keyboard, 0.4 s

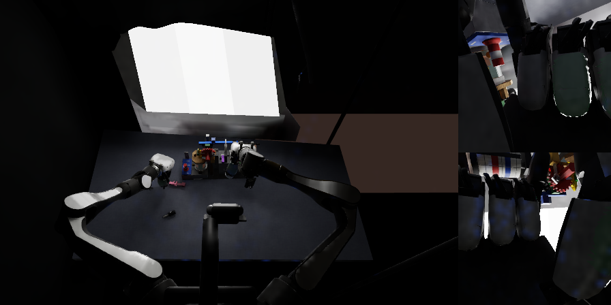R 20 938 560, -65 76 -10, -21 -30 -93, 31, tips 29 101 70, 32 45 75, 19 75 5, 35 73 -7, 50 72 -24. L -261 1101 607, 49 87 -6, 11 1 99, 19, tips 38 -101 66, 37 -55 68, 19 -76 8, 34 -73 -5, 46 -74 -24. Camera 1137, 1 82 57, 100 -2 0

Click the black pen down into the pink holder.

R> d4 f16 s19 i12 q23 l20 x3 L> z6
